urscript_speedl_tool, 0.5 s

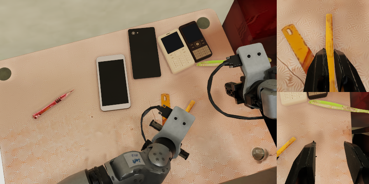R 214 636 238, -12 87 48, 97 0 24, 38. L 96 723 172, 40 65 64, 85 0 -53, 10. Camera 735, 0 94 33, 100 0 0

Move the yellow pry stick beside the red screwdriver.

speedl(in_tool([0.000, 0.000, 0.000, 0.00, 0.00, 0.00]), a=5) # right
rq_move(133) # right
speedl(in_tool([0.039, -0.070, -0.089, -0.13, 0.01, 0.13]), a=5) # left
rq_move(255) # left
